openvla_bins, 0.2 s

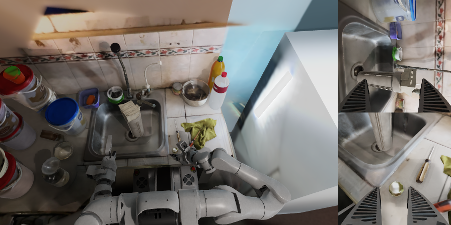R 41 240 1262, -40 3 92, 75 -57 34, 65. L -316 181 1145, -6 -62 78, -1 -78 -62, 118. Camera 1230, -2 -52 -85

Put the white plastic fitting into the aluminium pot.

128 128 130 128 128 128 134 128 128 128 128 128 128 252
